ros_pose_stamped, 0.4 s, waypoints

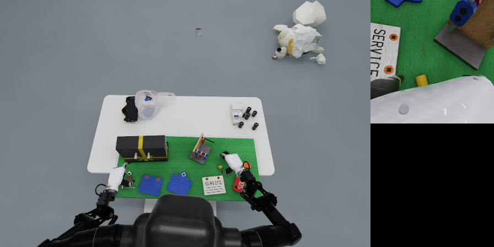R 405 -237 94, 10 69 -71, 96 13 26, 86, tips -57 92 190, -57 193 200, -63 120 151, -83 124 141, -103 129 132. L 315 281 163, 40 -65 -64, 92 27 29, 91, tips 33 88 185, 33 209 191, 43 126 146, 64 131 139, 85 135 132. Camera 34 -18 1286, 47 1 -88, 4 -100 1
right_pose: {position: {x: 0.4053, y: -0.2368, z: 0.0936}, orientation: {x: -0.574, y: -0.727, z: -0.328, w: 0.188}}
right_gripper: {position: 0.0862}
right_thumb: {thumb_x: -0.0571, thumb_y: 0.0923, thumb_z: 0.1900}
right_index: {index_x: -0.0575, index_y: 0.1931, index_z: 0.1998}
right_middle: {middle_x: -0.0631, middle_y: 0.1197, middle_z: 0.1506}
right_ring: {ring_x: -0.0832, ring_y: 0.1245, ring_z: 0.1408}
right_little: {little_x: -0.1034, little_y: 0.1293, little_z: 0.1318}
left_pose: {position: {x: 0.3149, y: 0.2812, z: 0.1632}, orientation: {x: 0.588, y: 0.689, z: -0.131, w: 0.403}}
left_gripper: {position: 0.0910}
left_thumb: {thumb_x: 0.0331, thumb_y: 0.0884, thumb_z: 0.1849}
left_index: {index_x: 0.0333, index_y: 0.2087, index_z: 0.1906}
left_middle: {middle_x: 0.0429, middle_y: 0.1264, middle_z: 0.1464}
left_ring: {ring_x: 0.0644, ring_y: 0.1313, ring_z: 0.1394}
left_little: {little_x: 0.0854, little_y: 0.1348, little_z: 0.1322}

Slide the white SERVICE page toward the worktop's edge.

right_pose: {position: {x: 0.3294, y: -0.2426, z: 0.0742}, orientation: {x: -0.458, y: -0.846, z: -0.156, w: 0.227}}
right_gripper: {position: 0.0835}
right_thumb: {thumb_x: -0.0571, thumb_y: 0.0919, thumb_z: 0.1901}
